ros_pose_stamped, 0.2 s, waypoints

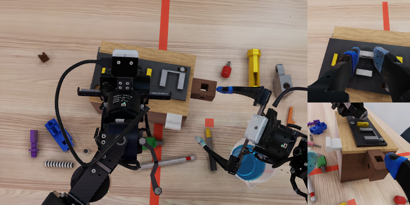R 279 -93 146, 39 91 -14, 92 -37 15, 95. L 367 67 144, 84 5 -55, 2 -100 -6, 21. Camera 128 1 819, 24 1 -97, 6 -100 0
right_pose: {position: {x: 0.2789, y: -0.0929, z: 0.1464}, orientation: {x: -0.598, y: -0.463, z: -0.573, w: 0.315}}
right_gripper: {position: 0.0946}
left_pose: {position: {x: 0.3670, y: 0.0665, z: 0.1440}, orientation: {x: -0.880, y: 0.004, z: -0.475, w: 0.032}}
left_gripper: {position: 0.0206}

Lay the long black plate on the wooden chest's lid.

left_pose: {position: {x: 0.3651, y: 0.0597, z: 0.1439}, orientation: {x: -0.880, y: 0.007, z: -0.474, w: 0.027}}
left_gripper: {position: 0.0000}
